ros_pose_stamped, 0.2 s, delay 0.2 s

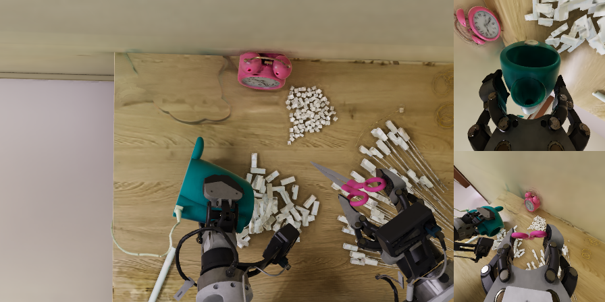R 509 -111 219, 73 51 -46, 56 -83 -2, 61. L 470 94 89, 68 5 -73, -72 19 -66, 93. Camera 612 150 949, -7 -9 -99, 1 -100 9
right_pose: {position: {x: 0.5092, y: -0.1112, z: 0.2193}, orientation: {x: -0.818, y: -0.245, z: -0.495, w: 0.163}}
right_gripper: {position: 0.0607}
left_pose: {position: {x: 0.4704, y: 0.0936, z: 0.0890}, orientation: {x: -0.598, y: 0.712, z: -0.217, w: 0.298}}
left_gripper: {position: 0.0934}

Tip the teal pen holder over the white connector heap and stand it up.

right_pose: {position: {x: 0.5091, y: -0.1112, z: 0.2191}, orientation: {x: -0.818, y: -0.245, z: -0.495, w: 0.162}}
right_gripper: {position: 0.0199}
left_pose: {position: {x: 0.4730, y: 0.0941, z: 0.0906}, orientation: {x: -0.597, y: 0.712, z: -0.218, w: 0.299}}
left_gripper: {position: 0.0537}
